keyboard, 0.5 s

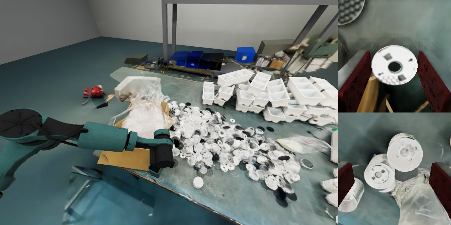R 704 463 101, 0 100 0, 93 0 37, 56. L -35 578 194, -4 100 2, -42 0 -91, 32. Base. Camera 601, 0 72 70, 100 0 0

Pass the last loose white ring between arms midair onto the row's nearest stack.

R> x1 L> d19 r68 s16 x5
